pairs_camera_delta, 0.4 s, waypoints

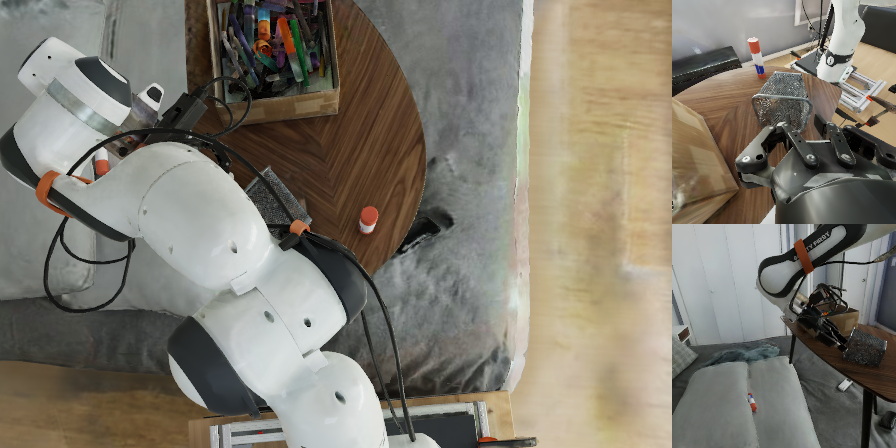R -175 -35 1091, 66 55 51, -57 81 -14, 47. Camera 1131, 1 -18 -98

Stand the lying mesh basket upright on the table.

position x=+12 y=+23 z=+7 rotation rx=+0.8 ry=-1.3 rz=+2.3 grip=-1
